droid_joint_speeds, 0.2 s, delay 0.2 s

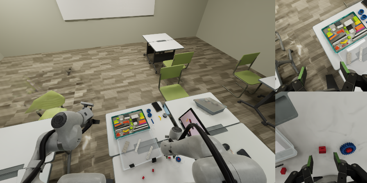R joints 8 -7 1 -168 2 146 3, 256 -265 40, -26 -3 -96, 10 -100 0, 58. L joints 5 -63 5 -160 1 126 11, 351 356 395, 49 -1 -87, -2 -100 -1, 88. Camera -55 5 1137, 70 4 -71, 7 -100 1

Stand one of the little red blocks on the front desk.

[0.00, 0.12, 0.00, 0.00, 0.00, 0.11, 0.00, 0.53, 0.00, 0.00, 0.00, 0.00, 0.00, 0.00, 0.00, 0.00]
